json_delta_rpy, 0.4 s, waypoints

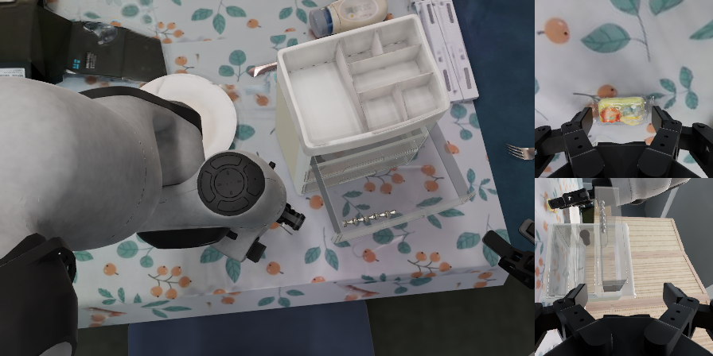R 267 -393 167, 67 73 14, -10 -10 99, 85. L 362 -74 23, 21 -14 -97, 55 84 0, 66. Camera 109 -60 858, 34 -1 -94, -4 -100 0

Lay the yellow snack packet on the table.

{"right": {"position": {"x": -0.1, "y": 0.0, "z": 0.0}, "rotation": {"roll": 0.0, "pitch": 0.0, "yaw": 0.1}}, "left": {"position": {"x": -7.7, "y": 5.4, "z": 36.7}, "rotation": {"roll": 0.0, "pitch": 0.0, "yaw": 0.2}}}
